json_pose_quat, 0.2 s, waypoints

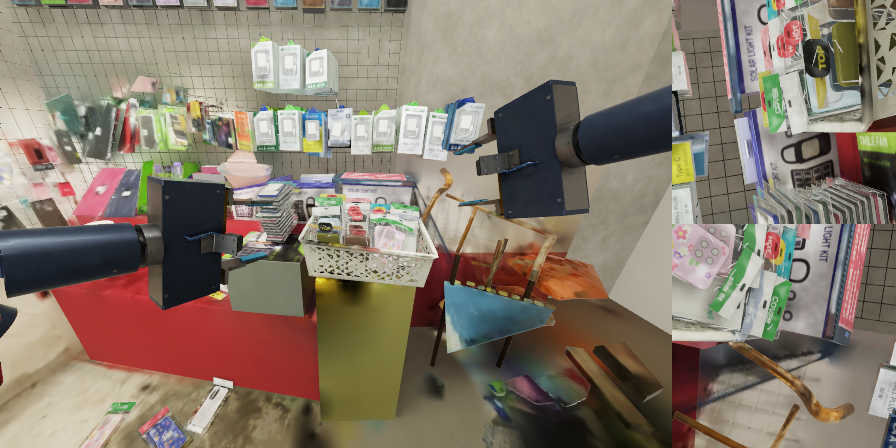R 566 -229 610, 88 26 -40, 38 10 92, 92. L 511 142 526, 81 -53 -24, -19 14 -97, 91. Base. Camera 138 3 690, 93 1 -38, 2 -100 0
{"right": {"position": [0.566, -0.229, 0.610], "rotation": [0.326, 0.504, 0.666, 0.443], "gripper": 0.092}, "left": {"position": [0.511, 0.142, 0.526], "rotation": [0.298, -0.370, 0.693, -0.542], "gripper": 0.091}, "base": [0.000, 0.000, 0.000]}

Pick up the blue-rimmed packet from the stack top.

{"left": {"position": [0.511, 0.141, 0.526], "rotation": [0.295, -0.372, 0.693, -0.543]}, "base": [0.009, 0.003, 0.000]}
